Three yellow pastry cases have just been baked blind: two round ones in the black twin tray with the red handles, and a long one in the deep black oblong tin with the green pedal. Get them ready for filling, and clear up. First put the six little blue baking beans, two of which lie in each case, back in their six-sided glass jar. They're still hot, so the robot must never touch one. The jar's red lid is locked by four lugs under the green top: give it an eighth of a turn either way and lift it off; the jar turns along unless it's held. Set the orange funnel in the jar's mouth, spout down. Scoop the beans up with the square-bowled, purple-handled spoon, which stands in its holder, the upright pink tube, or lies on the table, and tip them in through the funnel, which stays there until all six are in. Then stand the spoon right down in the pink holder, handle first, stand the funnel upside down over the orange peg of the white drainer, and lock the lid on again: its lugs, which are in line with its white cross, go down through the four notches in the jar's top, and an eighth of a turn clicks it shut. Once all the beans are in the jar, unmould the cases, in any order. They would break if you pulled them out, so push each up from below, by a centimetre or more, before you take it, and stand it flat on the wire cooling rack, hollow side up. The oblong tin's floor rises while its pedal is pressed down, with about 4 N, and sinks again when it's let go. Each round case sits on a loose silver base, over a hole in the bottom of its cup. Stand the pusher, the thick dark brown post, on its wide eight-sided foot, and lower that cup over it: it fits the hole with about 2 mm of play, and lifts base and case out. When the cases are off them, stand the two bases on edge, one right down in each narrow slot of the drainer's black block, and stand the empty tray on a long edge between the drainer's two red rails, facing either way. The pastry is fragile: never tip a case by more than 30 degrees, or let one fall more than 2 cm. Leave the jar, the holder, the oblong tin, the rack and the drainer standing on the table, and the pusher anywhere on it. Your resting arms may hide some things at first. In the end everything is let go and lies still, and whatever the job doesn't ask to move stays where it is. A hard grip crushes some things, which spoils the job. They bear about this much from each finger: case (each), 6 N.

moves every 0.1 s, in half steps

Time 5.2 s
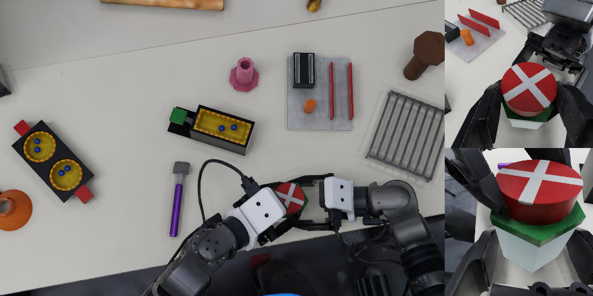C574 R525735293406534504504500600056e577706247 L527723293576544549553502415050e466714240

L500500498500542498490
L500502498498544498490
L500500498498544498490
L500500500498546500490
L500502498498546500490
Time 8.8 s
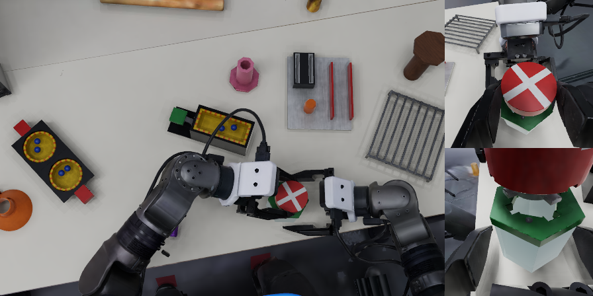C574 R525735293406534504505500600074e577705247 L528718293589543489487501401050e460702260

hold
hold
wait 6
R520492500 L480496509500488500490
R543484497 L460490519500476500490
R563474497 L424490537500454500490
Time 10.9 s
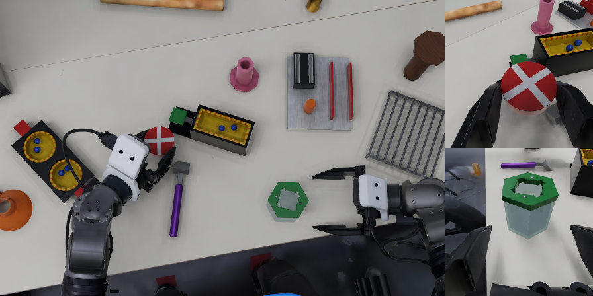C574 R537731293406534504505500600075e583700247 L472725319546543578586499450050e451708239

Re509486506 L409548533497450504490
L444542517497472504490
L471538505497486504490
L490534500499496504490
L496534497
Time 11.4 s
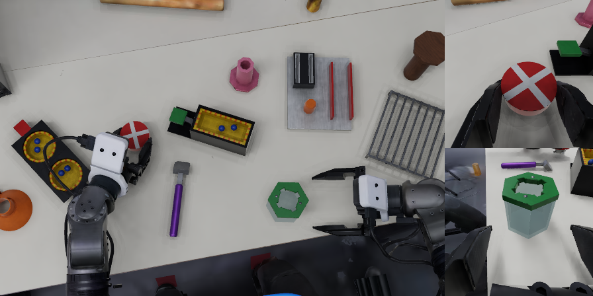C574 R537731293406534504505500600075e584698247 L462732323531543585594499466050e453710239

L501528494
L503518494
L505510495
L505510495
L505508495
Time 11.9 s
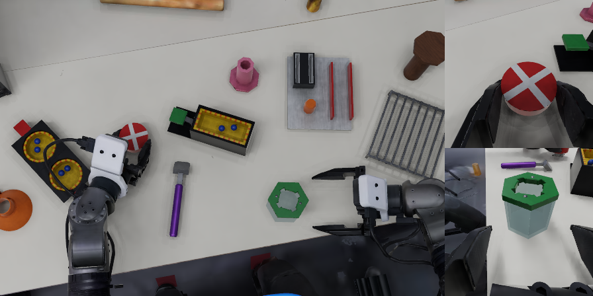C574 R537731293406534504505500600075e584698247 L462734323530543585594500467050e454710239

L505508495
L505506495
L503504496
hold
hold
hold
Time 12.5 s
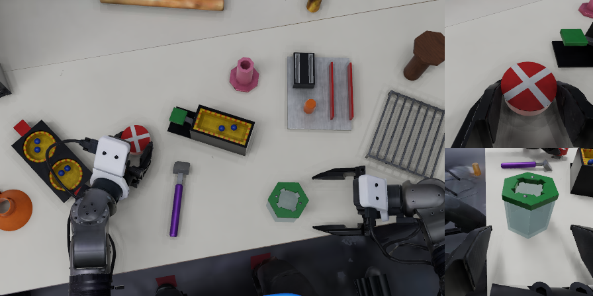C574 R537731293406534504505500600075e584698247 L462735322530544584594500466050e454710238

L500498500500500502517
L500500500500500502517
L500500500500500500513
hold
hold
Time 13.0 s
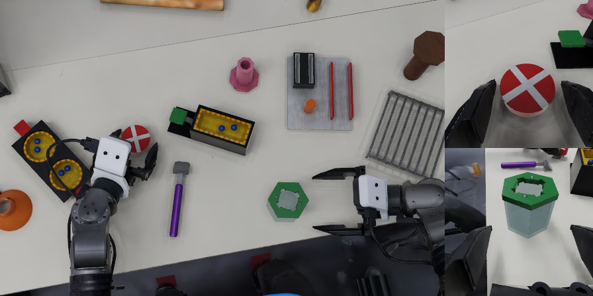C574 R537731293406534504505500600075e584698247 L463735322531544584594501465066e454710238

hold
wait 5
L493490483
L486480465
L474458449500494498500
L469440446501490496500
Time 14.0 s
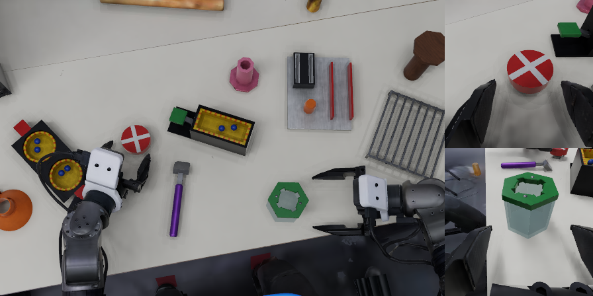C574 R537731293406534504505500600075e584698247 L459732315529545584595501468066e452710232

L441438443501472494500
L415442442501456494500
L393458437501444494500
L384470433499440496500
L380484430496438497500
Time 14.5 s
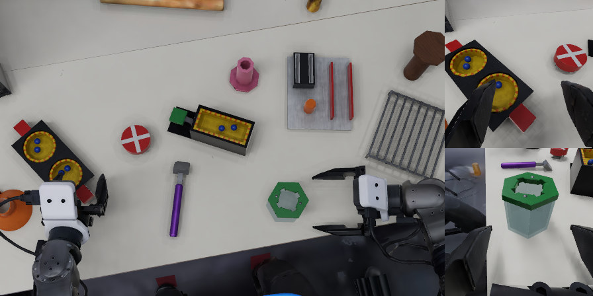C574 R537731293406534504505500600075e584698247 L440723301499546589600498502066e452709220

L378490430496438501500
L381504426493442503500
L383512427493444505500
L403522438493454505500
L423530450491464503500
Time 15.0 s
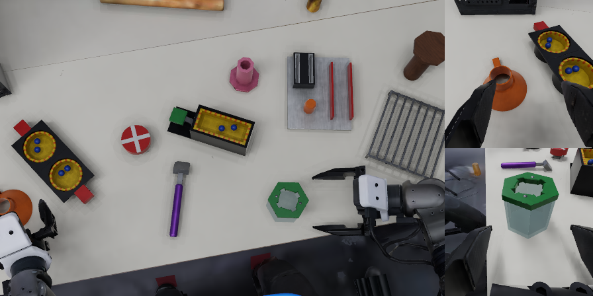C574 R537731293406534504505500600075e584698247 L417725288465548580592500540066e455710216

L455522468493480503500
L477512482496490501500
L492506488
L495506491
L497506493
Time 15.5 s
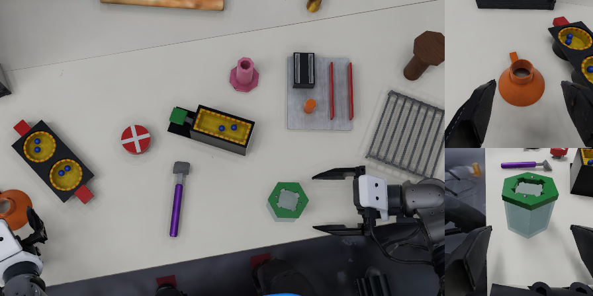C574 R537731293406534504505500600075e584698247 L414726286460549578589501545066e455710215

L497506493
L497504493
L499504496
hold
hold
hold
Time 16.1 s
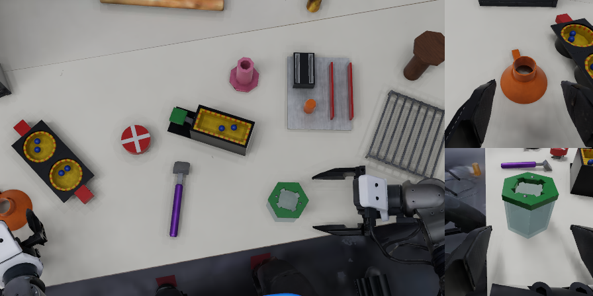C574 R537731293406534504505500600075e584698247 L413727285459549577589502546066e455710215

L492508511500502500487
L484514522502504500487
L483520529502504500492
L486518532
L488518532
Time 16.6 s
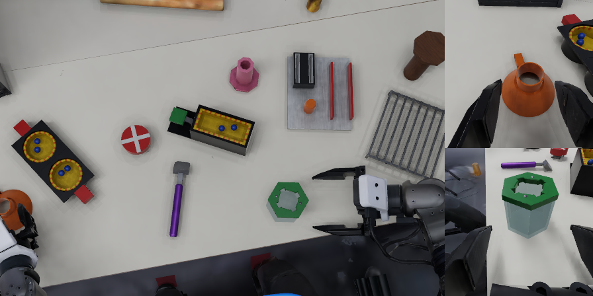C574 R537731293406534504505500600075e584698247 L410730289459549577589501546053e454710218

L488516532
L492510521
L498504510
L503498507
L503496507
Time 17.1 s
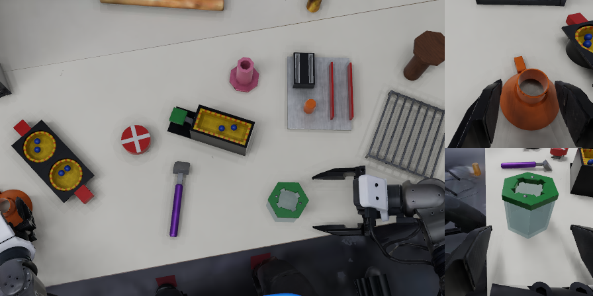C574 R537731293406534504505500600075e584698247 L408732292459549577589501546053e453710221

L503496507
L503496507
L503496505
L502498502
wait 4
L500498502500500502463
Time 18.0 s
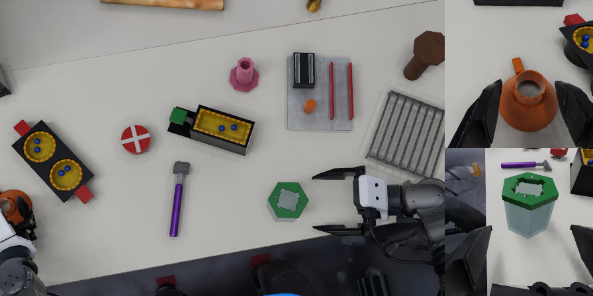C574 R537731293406534504505500600075e584698247 L408732292460549578589502545046e453710221

L500498502500500502463
L500498500500500500477
L500498500500500500488
L500498500500500500488
L498500498500500500488
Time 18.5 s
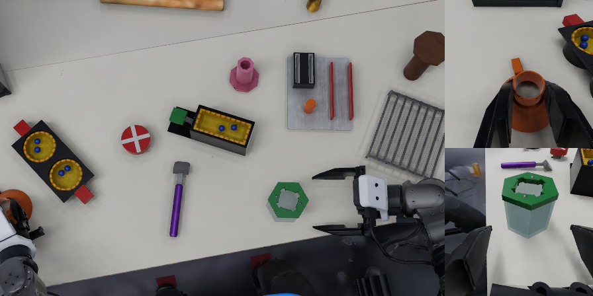C574 R537731293406534504505500600075e584698248 L409732292460549578589502545029e453710221

L500500500
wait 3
R493480503492502501460 L500484500
R488460508481504503460 L500466500
R473426516462506508471 L510452500503504505490
R464406520447510511490 L518450501506508509490
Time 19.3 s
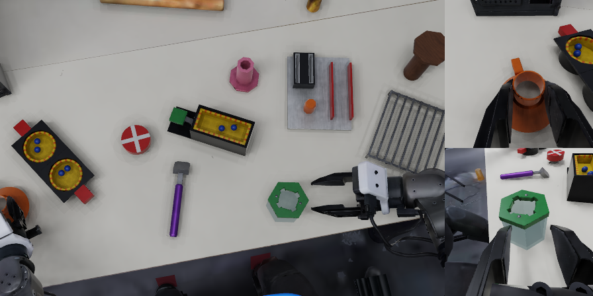C574 R535723295406534502507513599034e586694250 L409726293460547579590503543029e452709220

R453408524435510513500 L544454506514520527490
R449422526426512515500 L562458507519528540490
R449440526420514514500 L583458513525538553490
R453452522417514512500 L594456519531544556490
R455462525417512512500 L600460520532546560490
